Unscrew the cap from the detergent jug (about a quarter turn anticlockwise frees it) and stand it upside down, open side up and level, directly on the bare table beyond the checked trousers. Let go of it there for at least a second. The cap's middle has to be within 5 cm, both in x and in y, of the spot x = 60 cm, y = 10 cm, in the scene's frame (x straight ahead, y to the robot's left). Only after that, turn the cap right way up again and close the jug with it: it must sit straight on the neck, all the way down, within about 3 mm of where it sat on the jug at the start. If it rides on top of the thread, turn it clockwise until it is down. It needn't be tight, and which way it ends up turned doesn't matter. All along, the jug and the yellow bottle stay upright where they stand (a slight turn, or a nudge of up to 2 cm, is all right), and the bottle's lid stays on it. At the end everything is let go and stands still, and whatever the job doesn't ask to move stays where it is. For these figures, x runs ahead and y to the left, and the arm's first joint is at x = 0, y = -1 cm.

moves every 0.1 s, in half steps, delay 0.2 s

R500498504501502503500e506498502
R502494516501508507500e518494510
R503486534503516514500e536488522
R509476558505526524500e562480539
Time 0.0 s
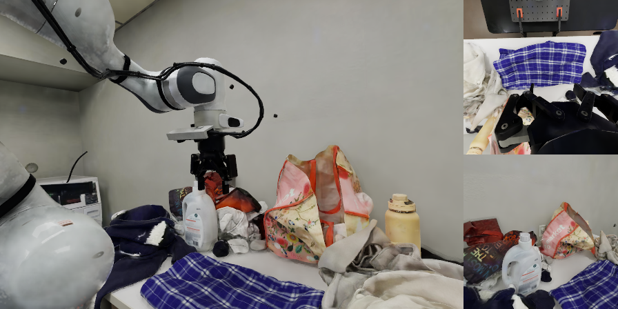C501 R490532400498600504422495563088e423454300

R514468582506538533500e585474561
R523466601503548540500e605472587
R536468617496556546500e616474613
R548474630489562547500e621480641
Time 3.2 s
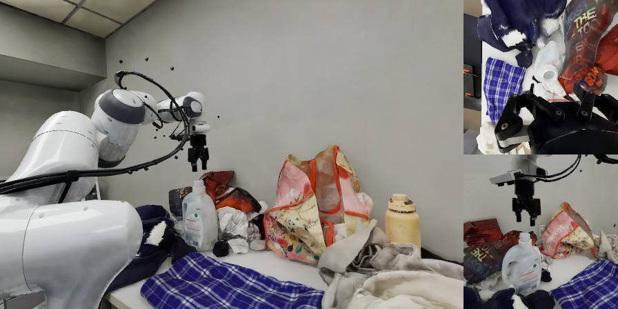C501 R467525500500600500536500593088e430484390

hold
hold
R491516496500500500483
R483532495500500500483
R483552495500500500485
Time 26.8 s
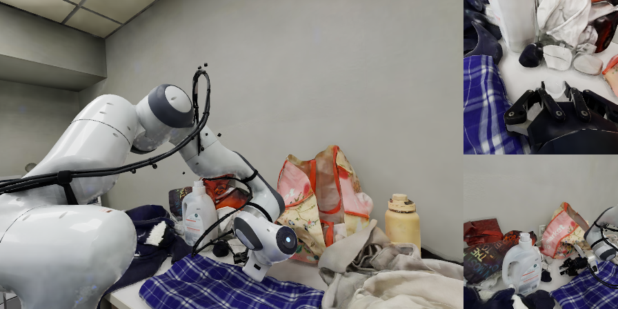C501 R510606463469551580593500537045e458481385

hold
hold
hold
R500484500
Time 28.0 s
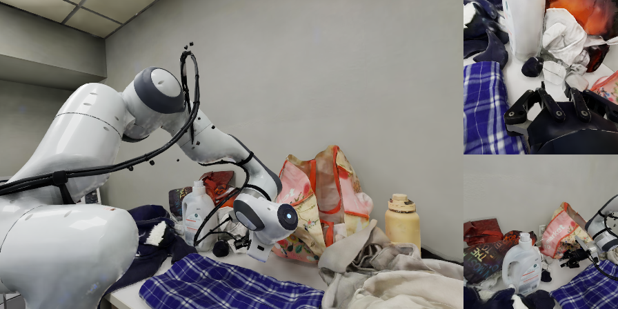C501 R510590465467551580587483547045e454473379

R481446505529472456490
R479448509532472455490
R476446510534472455490
R476446512535474456490
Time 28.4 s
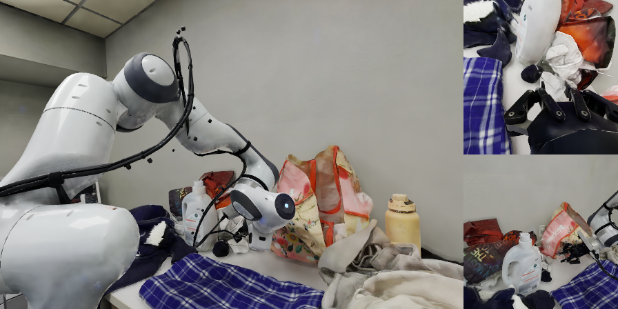C501 R508581466466547581574460554045e453468374

R475444513537474457490
R476444516539476458490
R477444519539478458490
R479446519542480457490
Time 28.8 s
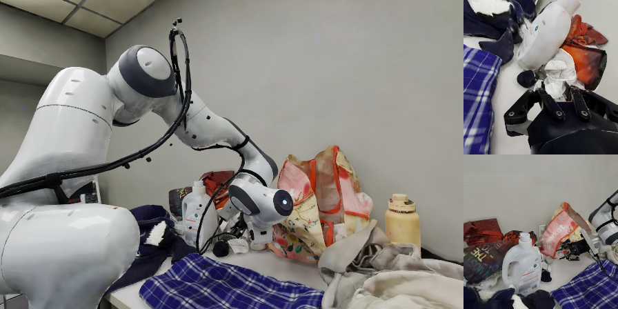C501 R504573468462541583556438556045e452465371

R478446521542482457490
R478448521542484457490
R478448521544486457490
R478448521544486456490
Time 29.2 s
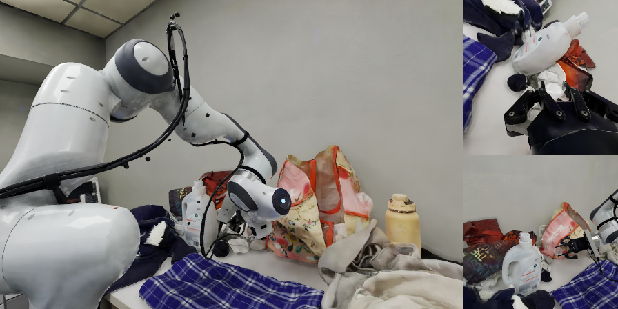C501 R500566471459533585536420548045e452463368

R481448520544488456490
R481448520544490456490
R480448522544492456490
R478446521544492456490
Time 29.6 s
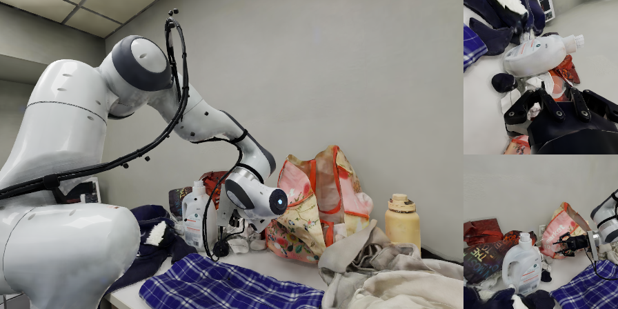C501 R496559474456524587515407534045e451462366

R477446523545494454490
R477446523545496454490
R476446522545496454490
R476446522545498454490
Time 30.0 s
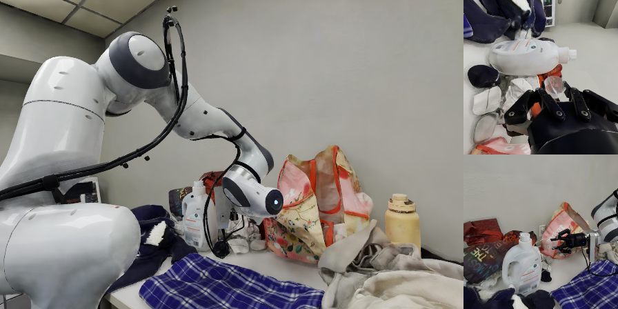C501 R492551477455516588494401514045e450461365

R476446522545500454490
R476446522546502456490
R474448522546502456490
R473450523546504456490
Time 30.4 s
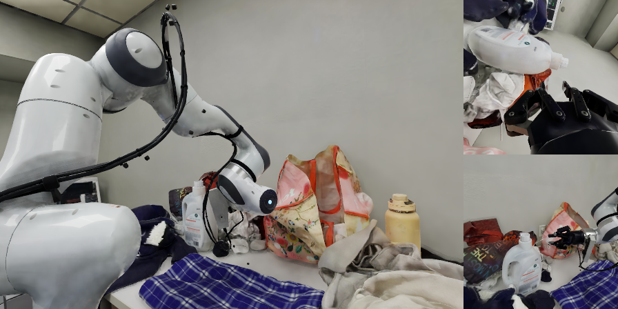C501 R487544480453507588474404494045e449460363

R473450523547506455490
R472452525547506455490
R472452525547508455490
R472454525548510457490
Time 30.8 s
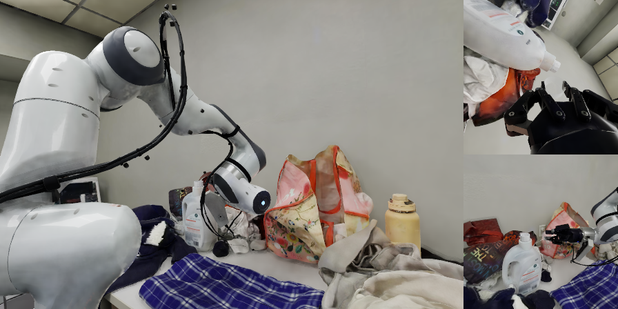C501 R482537483453497588456414474045e448459362

R471458527548512457490
R469462528548512457490
R469468528548514457490
R468474530547516459490
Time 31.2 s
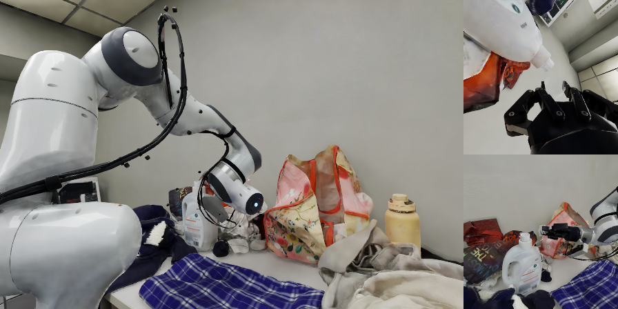C501 R477530486452487587440432457045e446459363

R469482533547516459490
R469494537549518460490
R469502539548520462490
R474512548548520463490
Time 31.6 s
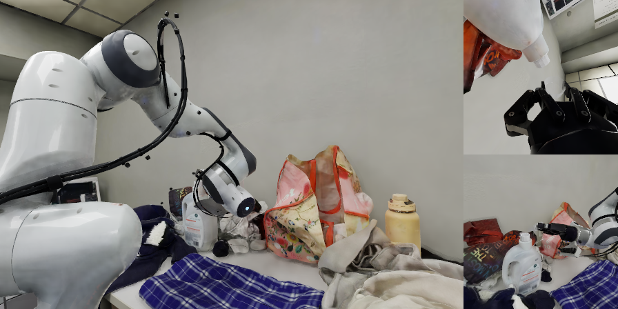C501 R471523489453476585428455447045e444460364

R479518552544520466490
R486518548536518471490
R493522549530516475490
R499520545524514480490
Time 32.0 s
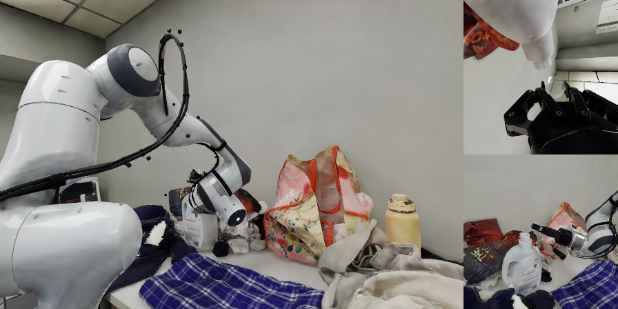C501 R466523493455464582419477445045e442464370

R500518541523512481490
R503518540521512485490
R504518538521512485490
R504520538519512486490
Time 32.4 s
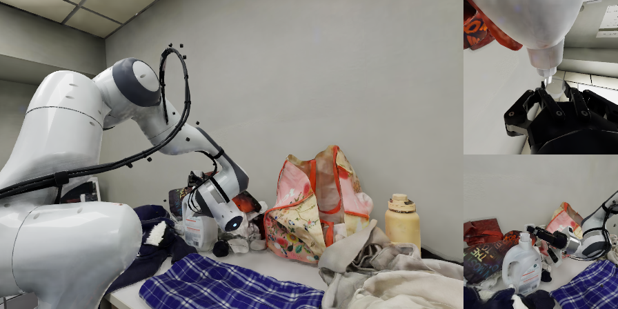C501 R464524496455459579416489447045e440468376

R505520535516510487490e511534535
R507518529513510490490e514528528
R510514524509508493490
R511510520509508495490
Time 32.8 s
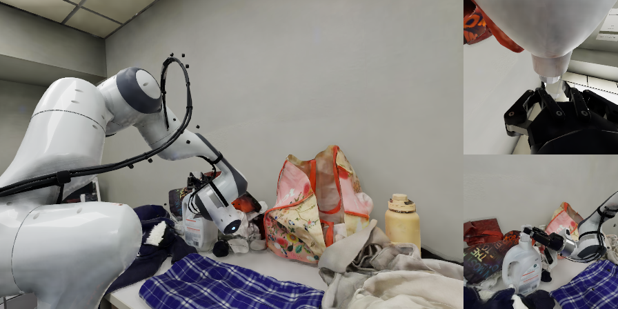C501 R462525499455456578415495448045e440471379

R510508517509508495490
R508510516507508494490
R508510516507508494490
R509512515504506495490
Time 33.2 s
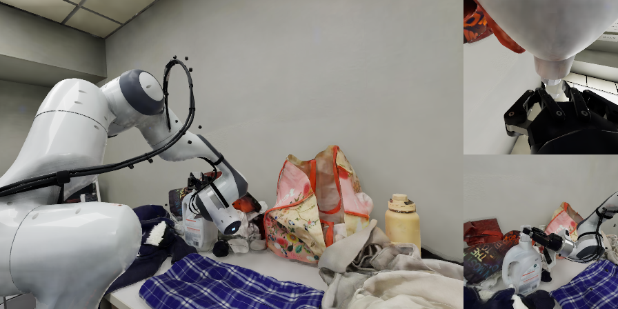C501 R463525500455455577414497449045e441472380

R506508511
R504504506
hold
hold
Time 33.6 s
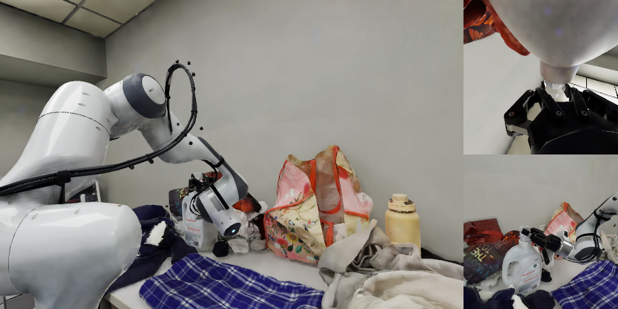C501 R464527502457454578413500451045e441473382

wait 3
R501506498
R502512496
R502520496
R502528496
R499530497
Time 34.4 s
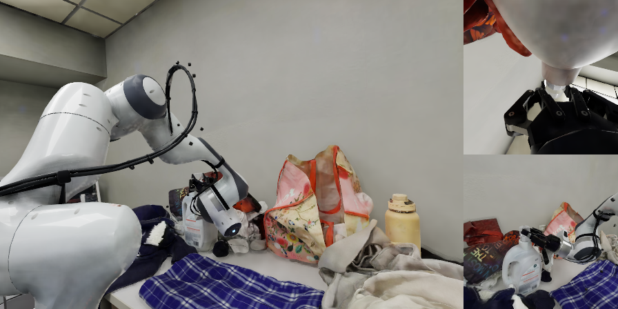C501 R464527502457454578413500451045e441474382

R499528497
R500524500
R500520500e514510508
R500512500502500501526e513506505
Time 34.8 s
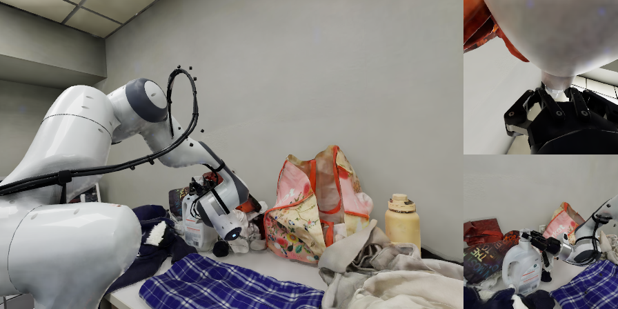C501 R464531502457455578413500451045e442476384

R500508500502498501526
R500506500500498500526
R498504499501498498519
R497504501499498497510
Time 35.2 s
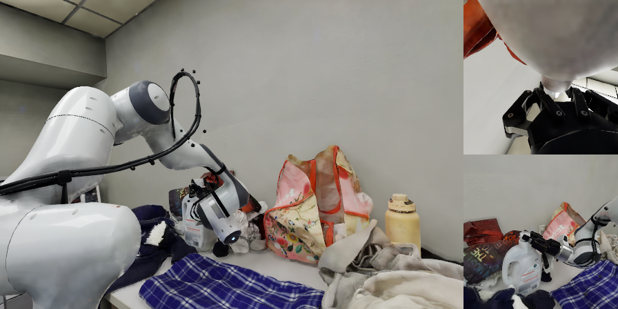C501 R464532502458454578412499452056e443476385

R496504500
R496506500
R496506500
R496504500
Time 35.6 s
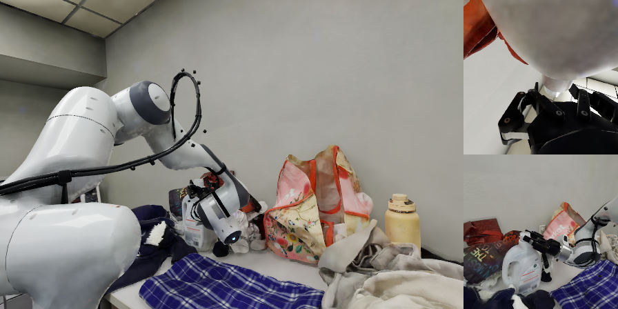C501 R464532502458453578412500452071e443477385

hold
hold
hold
hold
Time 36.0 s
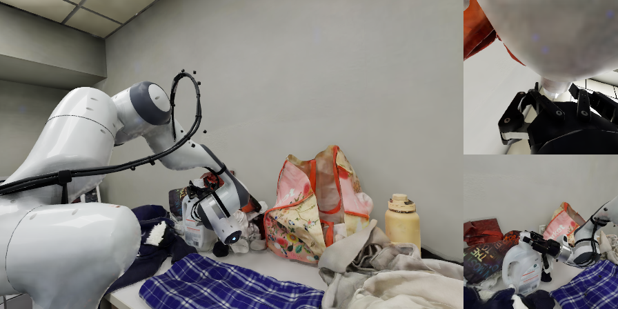C501 R464533502457454577413500451071e443477385

R502500501486500492500
R500500500470500483500
R502498501457502478500
R503486499452504476500
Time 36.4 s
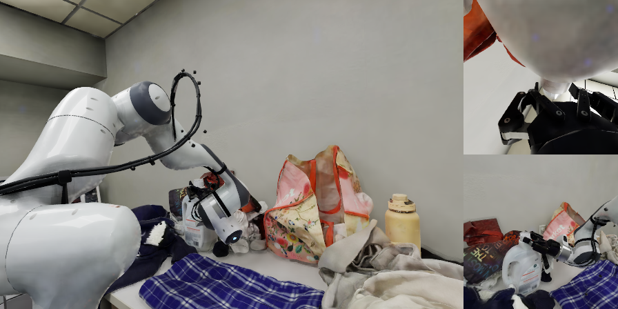C501 R464534502455457578413501450071e443476384

R499480493449504477500
R497484486448504480500
R497490481447506482500
R497494481447506482500
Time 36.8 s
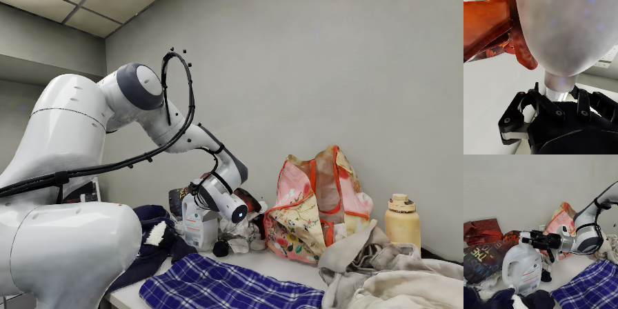C501 R464535504450484585414505450071e441468376

R497496481449506483500
R497496486449506483500
R500496489449506481500
R501496492448506480500
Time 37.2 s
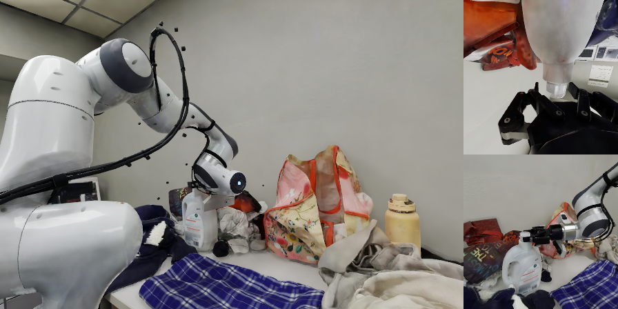C501 R464535503450513586414504449071e439461366

R500496494448508480500
R502496496448508480500
R502496496449510481500
R503496497450510479500
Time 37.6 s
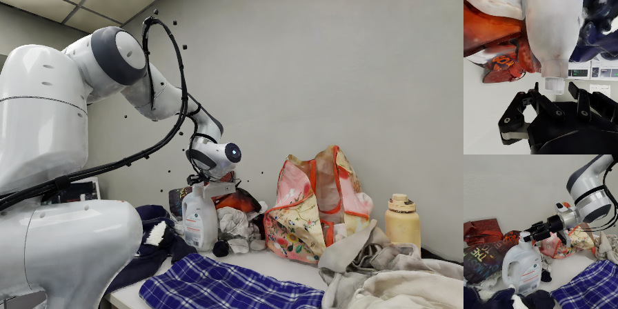C501 R464536501454541578415503448071e438458360

R503498497450512479500
R503498499450512479500
R504500502451512477500
R505504504451512477500
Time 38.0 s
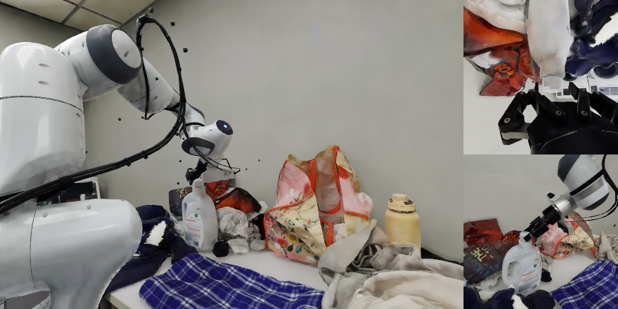C501 R464536500461565565415502447071e435457359

R502508505449512477500e442536556
R505508504447512476500e440546566
R504508506446512473500
R505506509447510471500
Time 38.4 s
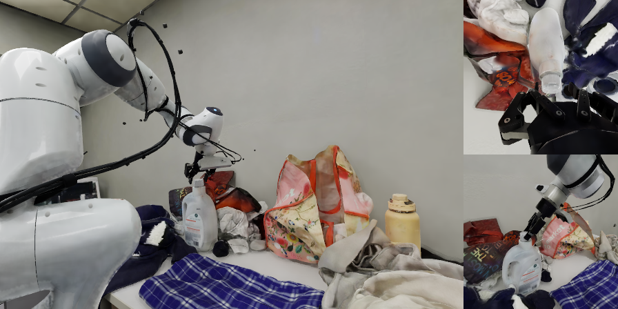C501 R464536499471583547415501447071e431459363

R505504509448510470500
R507502509448510468500
R509502510448512468500
R509500510448512468500
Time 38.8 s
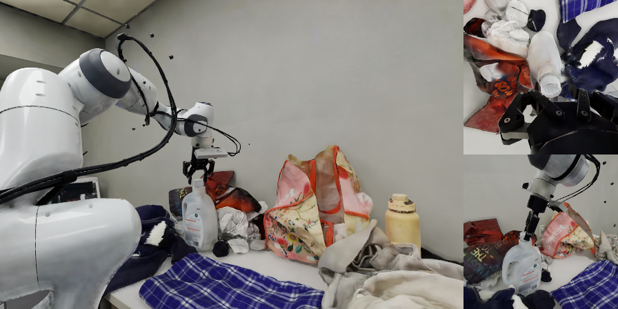C501 R464537498484596524415499447071e426466372

R505500513464510477500
R501500518478510484500
R498498516490508492500
R494492510497508497500
